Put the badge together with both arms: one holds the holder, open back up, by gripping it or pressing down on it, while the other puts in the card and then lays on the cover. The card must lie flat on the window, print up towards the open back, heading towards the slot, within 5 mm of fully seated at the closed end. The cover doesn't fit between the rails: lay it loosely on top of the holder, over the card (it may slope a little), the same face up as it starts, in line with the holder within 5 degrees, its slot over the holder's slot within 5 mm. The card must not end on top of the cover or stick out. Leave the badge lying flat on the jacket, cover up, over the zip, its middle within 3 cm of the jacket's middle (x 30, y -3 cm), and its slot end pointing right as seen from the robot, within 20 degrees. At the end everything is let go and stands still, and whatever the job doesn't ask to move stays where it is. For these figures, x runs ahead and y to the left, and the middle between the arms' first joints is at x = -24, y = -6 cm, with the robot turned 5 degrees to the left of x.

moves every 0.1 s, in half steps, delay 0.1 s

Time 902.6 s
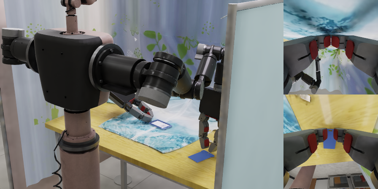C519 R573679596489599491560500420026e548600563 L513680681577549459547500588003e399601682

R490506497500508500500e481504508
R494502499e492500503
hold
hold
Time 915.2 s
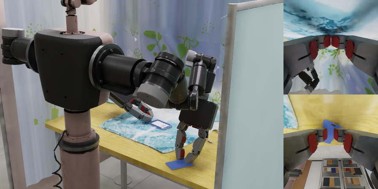C519 R543681576471590468573499432026e545609561 L513680681577549459547500588003e399601682

R505490503502510499500
R507498505502518496500
R504500502502516496500
R504500502503516498500
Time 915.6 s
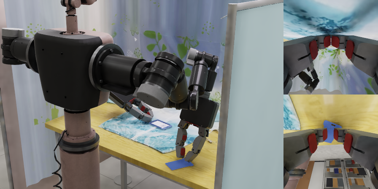C519 R544679576470591471568499427026e545609560 L513680681577549459547500588003e399601682

R505500503503516498500
R505500503502516499500
R502500503502512499500
R501500502502510499500
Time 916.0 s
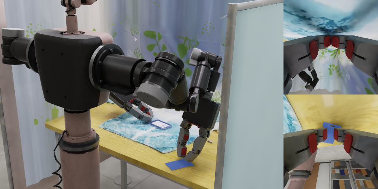C519 R545679577468592476559500420026e544611559 L513680681577549459547500588003e399601682

R503500500500512497500
R504500502500512497500
R502502503502512499500e507508489
R502500503502510499500e507508489
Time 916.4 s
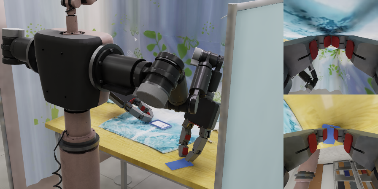C519 R545679577468592480552499415026e544612558 L513680681577549459547500588003e399601682

R506500501500510497500
R504500502500512497500
R504500502502512499500
R504500502502512499500
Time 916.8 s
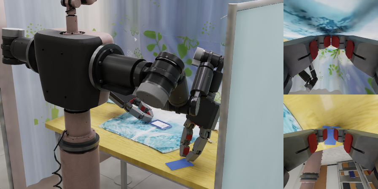C519 R546679578468593483545499411026e545613557 L513680681577549459547500588003e399601682

R504500502500510497500
hold
hold
hold
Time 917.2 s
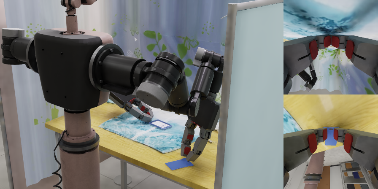C519 R547679578468594485540499408026e544614557 L513680681577549459547500588003e399601682

hold
R499502498
R498504497
R499504498
R500504497
hold
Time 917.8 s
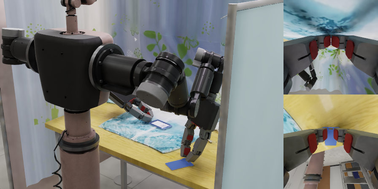C519 R547680577468594485540499408026e544614556 L513680681577549459547500588003e399601682

R499504498
R499504498
hold
R500502500
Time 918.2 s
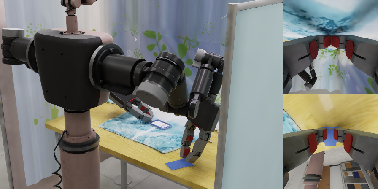C519 R547680577468593485539499408026e544615556 L513680681577549459547500588003e399601682

hold
R500502500
R500504500
hold
R500502500
R500504500
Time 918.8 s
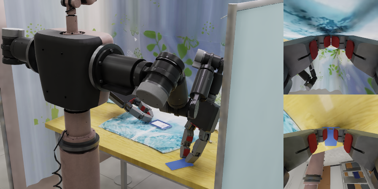C519 R546681577468593485539499408026e544615556 L513680681577549459547500588003e399601682

hold
Re508504491
R501502502e508504491
R500500500
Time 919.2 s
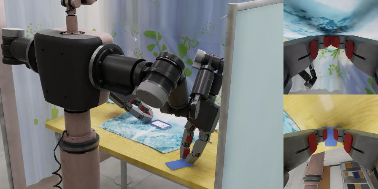C519 R546681577468593485539499408026e544615555 L513680681577549459547500588003e399601682

R500500500
hold
R500498500
hold
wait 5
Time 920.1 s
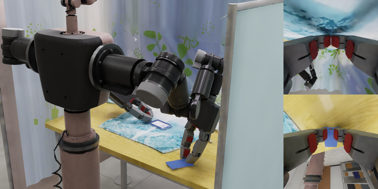C519 R546681577468593485539499408026e545615555 L513680681577549459547500588003e399601682

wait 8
R500502500
hold
hold
hold
hold
hold
hold
R500502500
hold
hold
hold
hold
R500500500
R500498500
hold
hold
hold
hold
R498500501500498500500
R497500500498496501500
R493500498500492503500
R492500499500488503500
R492500499498486504500
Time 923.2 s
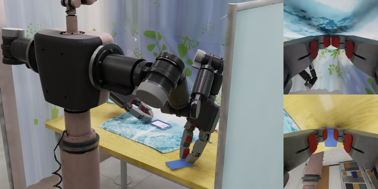C519 R546681577467593484543499410026e545615555 L513680681577549459547500588003e399601682

R490500497498486504500
R490498497498488504500
R490500497497490502500
R493500498498490501500
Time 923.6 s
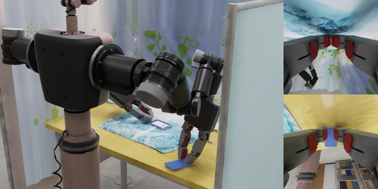C519 R544681577467592478552498414026e546613556 L513680681577549459547500588003e399601682

R492500499500490503500
R493500498500490503500
R494500499498492501500
R494500499498494501500
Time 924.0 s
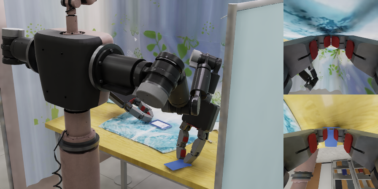C519 R543681576468591475558498418026e546612557 L513680681577549459547500588003e399601682

R494500499500492503500e509496498
R494500499500492503500e512494498
R496500498498494501500
R497500500498496501500
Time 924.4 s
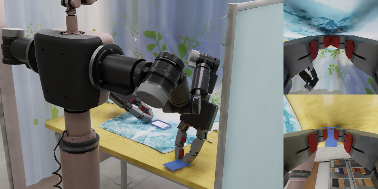C519 R542681576468591473561499421026e547612557 L513680681577549459547500588003e399601682

R494500499498494501500
R494500499498492501500
R496500498498494501500
R496500498498494501500
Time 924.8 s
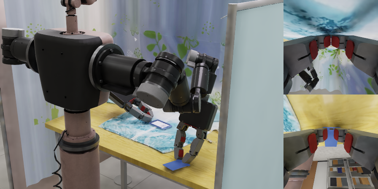C519 R541681576468590471565498424026e547611558 L513680681577549459547500588003e399601682

R494500499500494503500
R494500499500494503500
hold
hold
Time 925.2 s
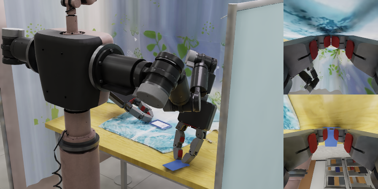C519 R541681576468590469568498426026e547610559 L513680681577549459547500588003e399601682

hold
hold
R500498500
R501498502
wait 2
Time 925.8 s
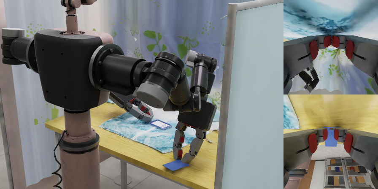C519 R540681576468589469568498427026e547610559 L513680681577549459547500588003e399601682

R497496500
R497494500
R498498497
R496500495498500501500
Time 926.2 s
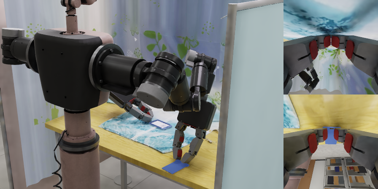C519 R540680575468589469568499427026e547610559 L513680681577549459547500588003e399601682

R496500495497500502500
R496498495
R498498497498500501500
R498500497e510496497
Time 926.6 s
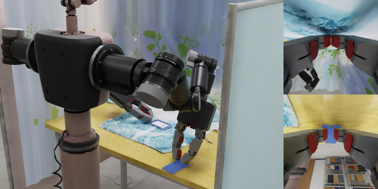C519 R539680574467588467568498427026e547610559 L513680681577549459547500588003e399601682

R498500497497500502500e512496496
R501500494
R499498496
R496500495498500501500
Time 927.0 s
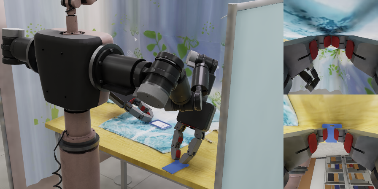C519 R538680574465587466568499427026e548609559 L513680681577549459547500588003e399601682

R498500497
R499502498
R500504500
hold
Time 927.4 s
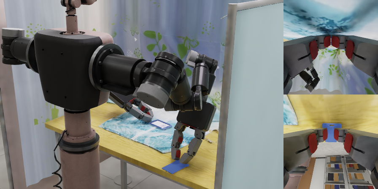C519 R538680574465587466568498427026e548609559 L513680681577549459547500588003e399601682

R500504500
hold
hold
hold
